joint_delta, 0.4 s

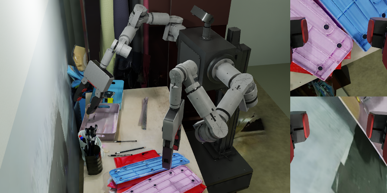R joints 13 100 -18 -48 -93 -74 29, 683 -208 111, 45 -10 -89, -44 84 -31, 106. L joints -157 -60 128 -108 -79 132 -23, 383 431 172, 0 -1 -100, -69 -72 1, 106. Camera 874 1408 1261, -29 -77 -56, -94 35 0

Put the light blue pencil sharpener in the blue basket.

R439545599509323541356500
